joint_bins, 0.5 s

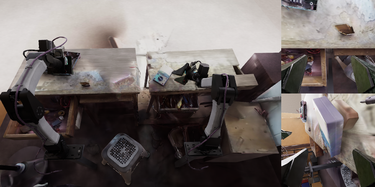R joints -6 125 68 29 -54 52, 492 -296 69, 60 75 -28, 3 -37 -93, 87. L joints 3 102 97 -51 2 2, 431 422 189, 55 0 -83, 1 -100 0, 86. Camera -183 -17 908, 53 -3 -85, -3 -100 1

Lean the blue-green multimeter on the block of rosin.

119 116 127 114 121 123 254 128 128 128 128 128 128 255
